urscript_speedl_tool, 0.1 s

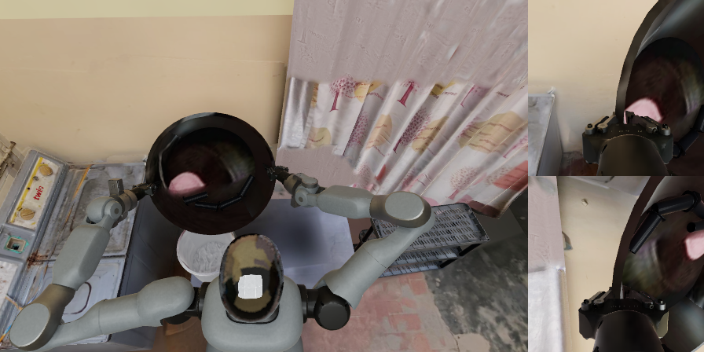R 27 1034 761, -54 41 74, -84 -25 -48, 12. L -418 1044 675, 30 56 77, 95 -26 -18, 12. Camera 1560, 2 83 56, 100 -2 0

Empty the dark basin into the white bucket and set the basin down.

speedl(in_tool([-0.009, 0.040, 0.031, -0.03, -0.04, -0.04]), a=5) # right
rq_move(255) # right
speedl(in_tool([0.006, -0.045, -0.019, 0.00, 0.07, 0.00]), a=5) # left
rq_move(255) # left
